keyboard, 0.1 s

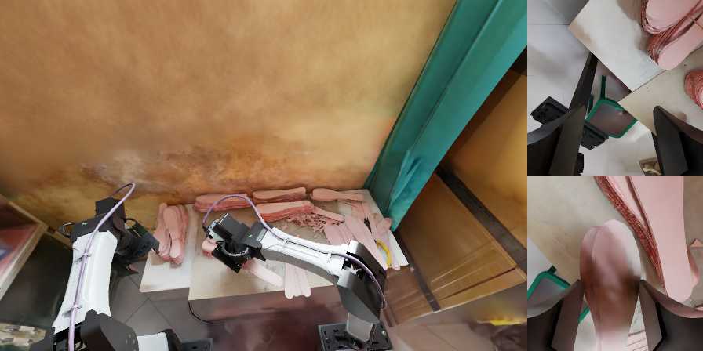R -114 720 287, -44 86 26, 49 -2 87, 57. L -399 669 259, -18 97 16, 60 -2 80, 70. Camera 834, -2 74 68, 100 3 0

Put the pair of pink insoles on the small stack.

R> a7 f1 w7 q3 x40
